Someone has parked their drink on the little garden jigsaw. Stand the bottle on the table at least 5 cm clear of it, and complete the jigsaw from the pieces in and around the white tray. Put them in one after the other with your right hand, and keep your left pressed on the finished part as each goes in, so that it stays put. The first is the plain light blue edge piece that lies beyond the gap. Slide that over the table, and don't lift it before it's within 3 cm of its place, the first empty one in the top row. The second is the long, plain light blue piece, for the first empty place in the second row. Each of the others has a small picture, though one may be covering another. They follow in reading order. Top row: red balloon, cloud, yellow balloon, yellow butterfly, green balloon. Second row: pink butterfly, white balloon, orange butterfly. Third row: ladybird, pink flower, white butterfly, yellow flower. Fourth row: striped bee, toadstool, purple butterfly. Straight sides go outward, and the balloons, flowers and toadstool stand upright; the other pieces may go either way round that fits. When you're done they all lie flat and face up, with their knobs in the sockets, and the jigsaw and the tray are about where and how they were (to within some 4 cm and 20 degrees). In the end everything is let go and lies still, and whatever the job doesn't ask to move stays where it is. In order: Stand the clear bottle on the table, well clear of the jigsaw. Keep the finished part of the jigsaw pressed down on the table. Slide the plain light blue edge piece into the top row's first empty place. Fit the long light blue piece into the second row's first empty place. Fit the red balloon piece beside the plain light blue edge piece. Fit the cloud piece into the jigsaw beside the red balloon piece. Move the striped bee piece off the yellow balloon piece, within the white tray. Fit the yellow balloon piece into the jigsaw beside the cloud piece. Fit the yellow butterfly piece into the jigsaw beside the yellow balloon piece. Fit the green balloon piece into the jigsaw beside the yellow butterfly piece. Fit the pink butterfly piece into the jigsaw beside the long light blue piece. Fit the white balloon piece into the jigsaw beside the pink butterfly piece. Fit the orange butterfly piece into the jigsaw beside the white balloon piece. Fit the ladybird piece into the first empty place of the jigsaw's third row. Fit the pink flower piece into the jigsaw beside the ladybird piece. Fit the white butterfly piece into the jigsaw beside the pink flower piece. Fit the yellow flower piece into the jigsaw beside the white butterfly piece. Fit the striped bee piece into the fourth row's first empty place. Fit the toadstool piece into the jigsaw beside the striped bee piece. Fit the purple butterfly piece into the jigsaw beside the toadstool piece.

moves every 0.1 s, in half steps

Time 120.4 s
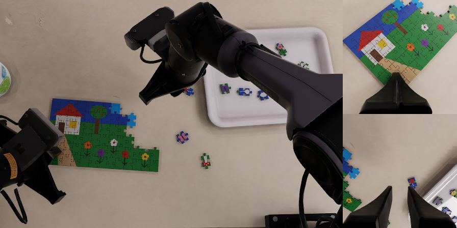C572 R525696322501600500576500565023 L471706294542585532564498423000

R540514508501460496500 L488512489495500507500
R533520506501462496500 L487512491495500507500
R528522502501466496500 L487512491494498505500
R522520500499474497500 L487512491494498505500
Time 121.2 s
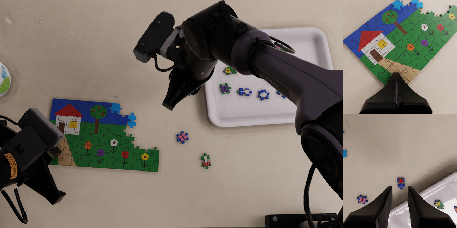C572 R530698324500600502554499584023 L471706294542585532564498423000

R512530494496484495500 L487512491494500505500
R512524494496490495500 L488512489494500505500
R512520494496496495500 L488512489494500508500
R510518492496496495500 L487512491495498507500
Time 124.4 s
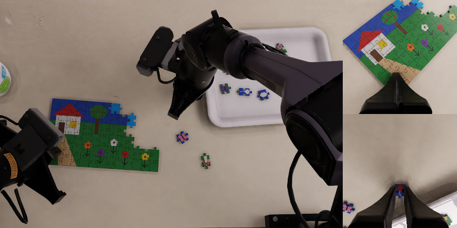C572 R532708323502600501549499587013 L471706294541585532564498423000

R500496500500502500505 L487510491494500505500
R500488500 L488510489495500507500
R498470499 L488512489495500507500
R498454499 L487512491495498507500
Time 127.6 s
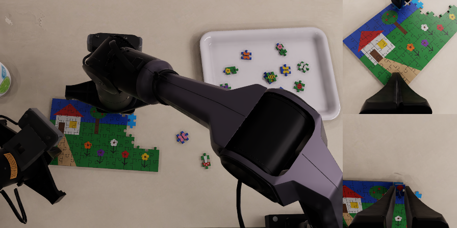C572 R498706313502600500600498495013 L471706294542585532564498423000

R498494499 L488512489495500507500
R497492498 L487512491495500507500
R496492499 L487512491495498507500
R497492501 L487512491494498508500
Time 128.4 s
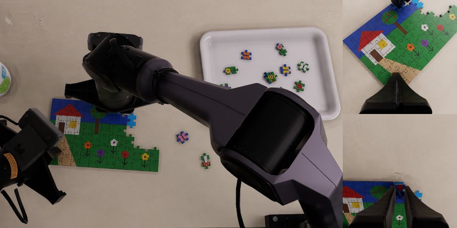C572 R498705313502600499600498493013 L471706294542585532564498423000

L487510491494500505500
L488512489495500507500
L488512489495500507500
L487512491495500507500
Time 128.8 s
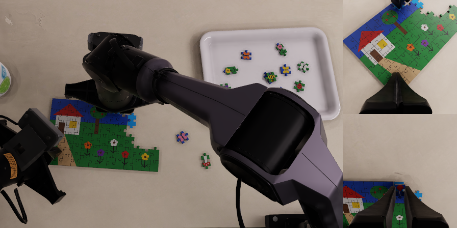C572 R498705313502600499600498493013 L471706294542585532564498423000

L487510491495498507500
L487512491494498508500
R506500499 L487512491493500507500
R509502497 L487510491494500505500
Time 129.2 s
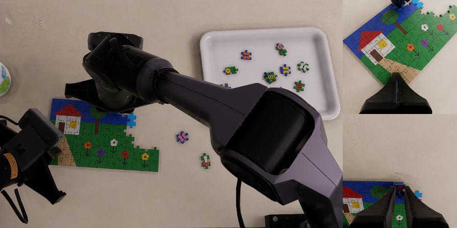C572 R498705313501600499600498493013 L471706294542585532564498423000

R512504496 L488510489494500505500
R516508494 L488510492495500507500
R518512495 L487512491495498507500
R514510497 L487512491495498507500
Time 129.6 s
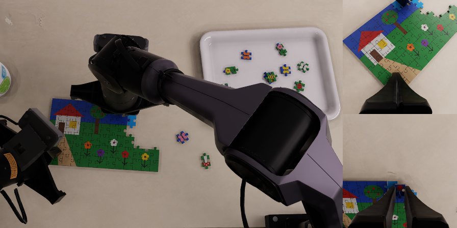C572 R500706313502600499600498492013 L471706294542585532564498423000

R508506498 L487510491495498507500
R503504499 L487510491494498505500
L487512491494498505500
L487512491494500505500
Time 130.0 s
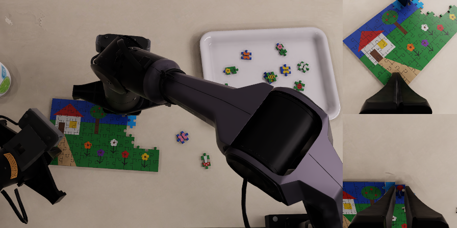C572 R501706313502600499600498492013 L471706294541585532564498423000

R501504498 L487510491494500505500
L488512489495500507500
L488512489495500507500
L487510491495500507500
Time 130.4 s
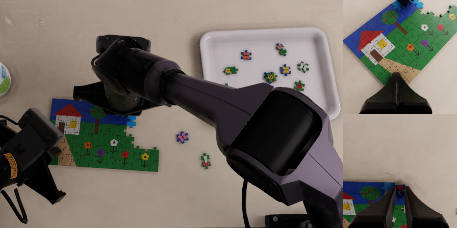C572 R501707313502600499600498493013 L471706294542585532564498423000

L487512491493498507500
L487512491493498507500
L487510491495500507500
L487510491495500507500
L487510491495500507500
R500500500500500500514 L487512491494500505500
R500500500500500500505 L487512491494500505500
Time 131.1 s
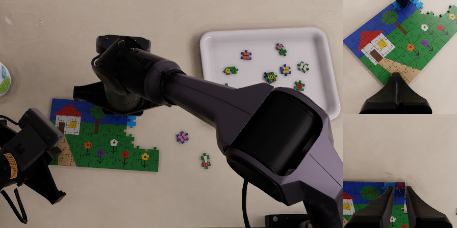C572 R501707313502600499600498493020 L471706294542585532564498423000

L488512489494500505500
L488510489495500507500
L487512491495498507500
L487512491495498507500
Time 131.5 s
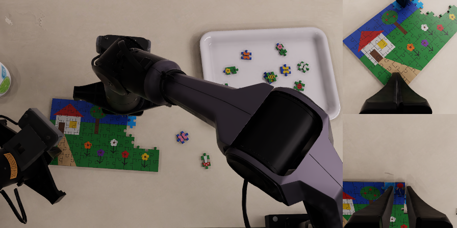C572 R501707313502600499600498493019 L471706294542585532564498423000

L487510491495498507500
R500484500 L487512491494498508500
R500468500 L487512491493498507500
R500472500501454498510 L487510491494500505500
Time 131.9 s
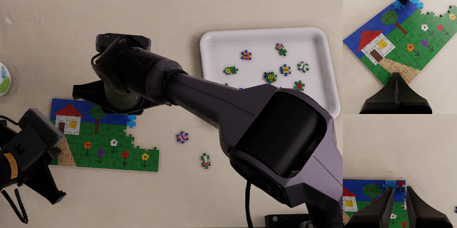C572 R501704312501600500600499495021 L471706294541585532564498423000

R500482500501406498510 L487510491494500505500
R499490502502372497505 L488510489495500507500
R499494502502360497500 L488512489495500507500
R519472504502388497500 L487512491495500507500
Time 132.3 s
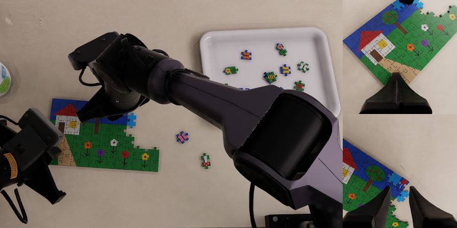C572 R501703312501600500581499558028 L471706294542585532564498423000

R539450507502418497500 L487512491494498505500
R564458510502448497500 L487512491494498505500
R582480511501460496500 L487512491494500508500
R592498511501466496500 L487512491494500508500
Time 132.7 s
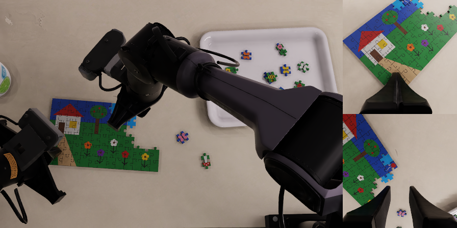C572 R511696313501600500559499581028 L471706294542585532564498423000

R566504510499476497500 L487512491495500507500
R561502513503476499500 L487510491494498505500
R567500515503474499500 L487510491494498505500
R581502517504470498500 L487510491494500505500
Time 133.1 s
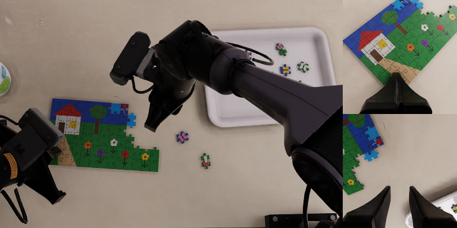C572 R523697315501600500547500588028 L471706294542585532564498423000

R563502514502476497500 L487512491495500507500
R564500513502474497500 L488512489495500507500
R571500513503472499500 L487512491495500507500
R585502515503470499500 L487512491494498505500
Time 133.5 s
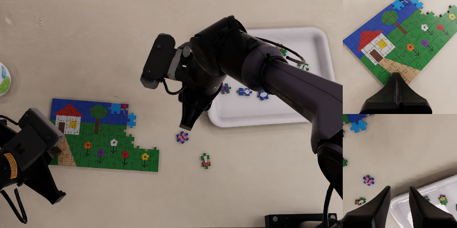C572 R535697317501600500534500594028 L471706294542585532564498423000

R566502514502476497500 L487512491493498507500
R564502513502476497500 L485512490494500508500
R571500513502472497500 L487512491495500507500
R586502513502468497500 L488510492495500507500
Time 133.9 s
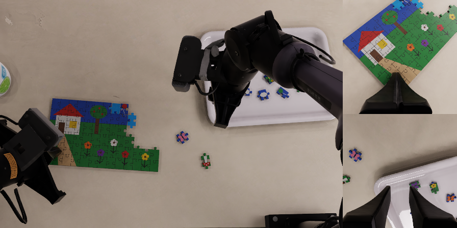C572 R546697318501600500522500598028 L471706294542585532564498423000

R567502512501474498500 L488510492495498507500
R568502511501474498500 L487510491494498505500
R571500513502472497500 L487510491494498505500
R575500511502472497500 L487510491494498505500
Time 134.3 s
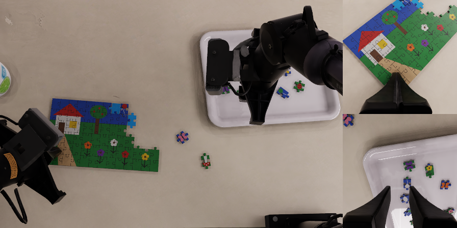C572 R558697320500600501508499600028 L471706294542585532564498423000

R564502510501476496500 L487512491495500507500
R551510506499474497500 L487512491495500507500
R540516506499472497500 L487512491495500507500
R534520504499472497500 L487512491494500505500
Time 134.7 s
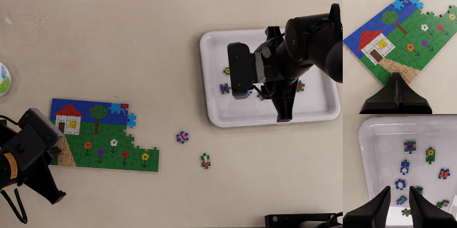C572 R566697322500600502494498600028 L471706294542585532564498423000

R528522502499476497500 L487512491493500507500
R520518499498484496500 L488512489494500508500
R511520498497486498500 L488510489495500507500
R507524497495486497500 L487510491495498507500
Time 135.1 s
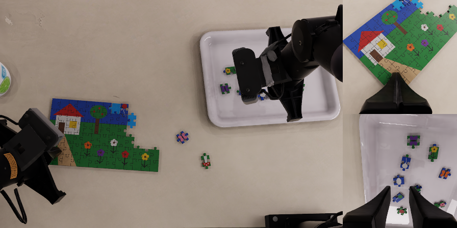C572 R568699322500600503484497599028 L471706294542585532564498423000

R505528496495484497500 L487510491494498505500
R505530496495484497500 L487512491494498505500
R505530496497484498500 L487512491495500507500
R505522496497488498500 L487512491495500507500
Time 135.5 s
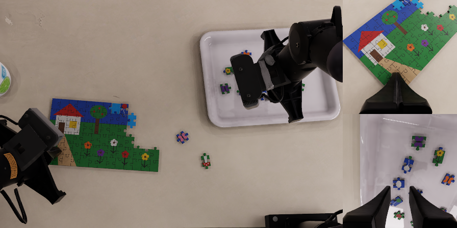C572 R568701323500600503476497597028 L471706294542585532564498423000

R505516496497492498500 L487512491495500507500
R505512496 L487512491494498508500
R505512493 L485512490494498508500
R505512493 L487512491494498505500
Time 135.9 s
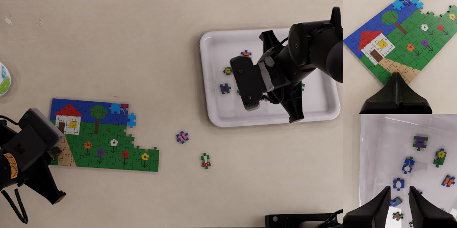C572 R568702322500600503474497597028 L471706294541585533564498423000

R505512493 L487510491494498505500
R505508496 L487510491494500505500
R504506498 L487510491494500505500
L488512489494500505500
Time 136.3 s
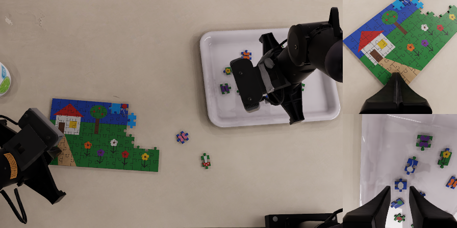C572 R569703322501600501474499597028 L471706294542585532564498423000

L488512489495500507500
L487512491495500507500
L487512491495500507500
L487512491494498508500
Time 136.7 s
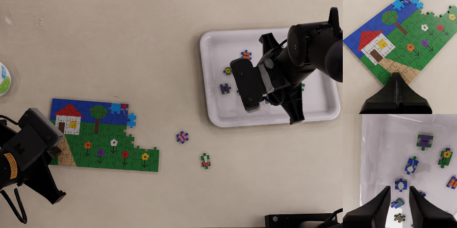C572 R569703322501600501474499597028 L471706294542585532564498423000

L485512490494500508500
L487512491495500507500
L487510491494500505500
L488510492494500505500
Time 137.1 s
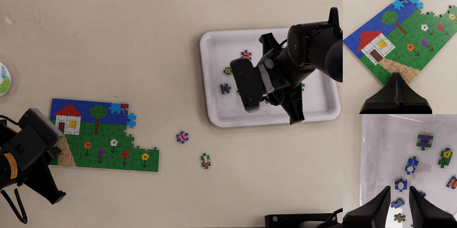C572 R569703322501600501474499597028 L471706294542585532564498423000

R499508502 L488512489494500505500
R501516503 L488510489495500507500
R501520503 L487510491495498507500
R502520501 L487512491495498507500
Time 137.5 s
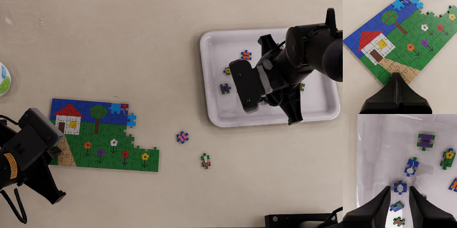C572 R569706322501600501474499597028 L471706294542585532564498423000

R500516500 L487512491495498507500
R500514500 L487510491495500507500
R500508500 L487512491493500507500
R500508500 L487512491493498507500
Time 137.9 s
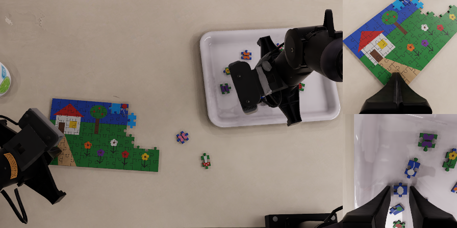C572 R569707322501600501474499597028 L471706294542585532564498423000

R500508500500498500484 L488510489494500505500
R499508502500498500484 L487510491495500507500
R498506506503500499492 L487512491495500507500
R498506506503500499494 L487512491495500507500
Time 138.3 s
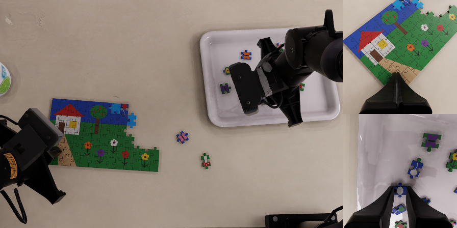C572 R569707321501600500473500596018 L471706294542585532564498423000

R498506506503500499494 L487510491495498507500
R498506506503500499494 L487512491495498507500
R498498506502500501504 L487512491493498507500
R498490506 L487510491494498505500
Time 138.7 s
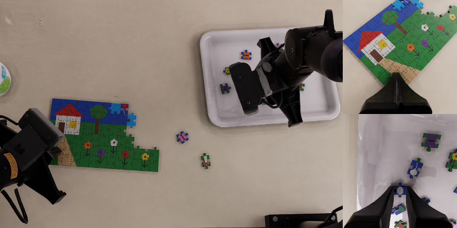C572 R569707321501600500473500596018 L471706294541585532564498423000

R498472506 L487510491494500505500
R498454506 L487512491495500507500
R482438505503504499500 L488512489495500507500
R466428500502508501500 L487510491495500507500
